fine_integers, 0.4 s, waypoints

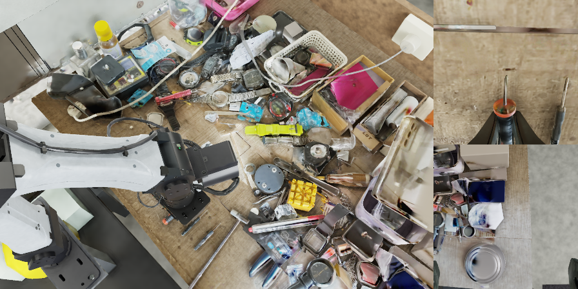R 271 -316 313, 46 1 -89, -1 -100 -2, 98. L 227 166 19, -1 2 -100, 0 -100 -2, 13. Camera 151 -11 759, 27 27 -92, 70 -71 0
27085,-31573,31286,-30362,165,-7353,9820,22670,16600,1947,-31264,-2,129,1305

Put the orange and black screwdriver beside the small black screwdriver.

27073,-31570,31291,-30362,166,-7351,9820,22761,16603,2165,-31314,-28,25,0
